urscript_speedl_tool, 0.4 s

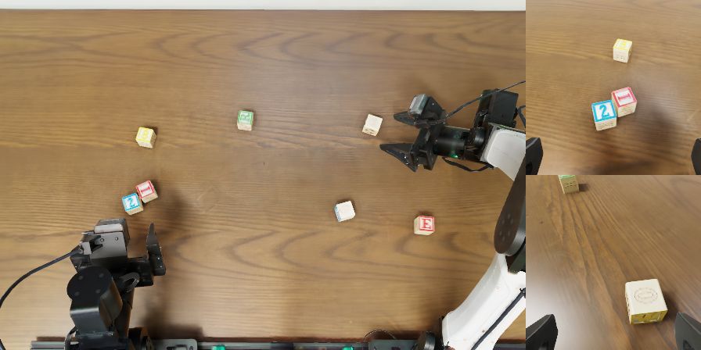R 257 850 383, -79 47 39, 46 4 89, 70. L -233 787 167, -9 48 88, 99 0 10, 89. Camera 920, 0 95 33, 100 0 0

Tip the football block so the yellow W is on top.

speedl(in_tool([-0.010, 0.026, 0.011, 0.03, 0.02, -0.04]), a=5) # right
rq_move(56) # right
speedl(in_tool([0.000, 0.000, 0.000, 0.00, 0.00, 0.00]), a=5) # left
rq_move(0) # left
